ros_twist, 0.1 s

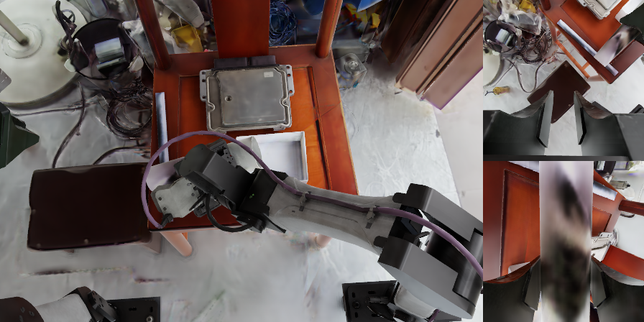R 282 60 495, 49 46 -74, 72 26 64, 58. L 288 331 687, 55 -54 -64, -70 -71 0, 30. Camera 13 3 1274, 32 0 -95, -7 -100 -2

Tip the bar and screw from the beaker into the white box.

right_twist: {linear: {x: 0.017, y: 0.013, z: 0.024}, angular: {x: 0.09, y: -0.05, z: -0.02}}
right_gripper: {position: 0.018}
left_twist: {linear: {x: 0.000, y: 0.000, z: 0.000}, angular: {x: 0.00, y: 0.00, z: 0.00}}
left_gripper: {position: 0.030}
